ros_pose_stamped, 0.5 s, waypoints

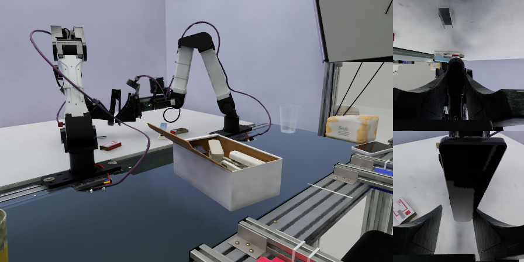R 292 34 81, 46 88 -11, 88 -47 -1, 55. L 322 64 79, -28 -53 -80, 87 -48 1, 29. Camera -767 615 331, 70 -67 -25, -69 -72 0
right_pose: {position: {x: 0.2922, y: 0.0341, z: 0.0811}, orientation: {x: -0.638, y: -0.382, z: -0.571, w: 0.348}}
right_gripper: {position: 0.0548}
left_pose: {position: {x: 0.3217, y: 0.0641, z: 0.0795}, orientation: {x: 0.819, y: 0.481, z: -0.269, w: 0.163}}
left_gripper: {position: 0.0288}

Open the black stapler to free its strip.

right_pose: {position: {x: 0.2665, y: -0.0175, z: 0.1021}, orientation: {x: -0.647, y: -0.377, z: -0.571, w: 0.338}}
right_gripper: {position: 0.0546}
left_pose: {position: {x: 0.3358, y: 0.1107, z: 0.1183}, orientation: {x: 0.870, y: 0.473, z: -0.125, w: 0.069}}
left_gripper: {position: 0.0000}
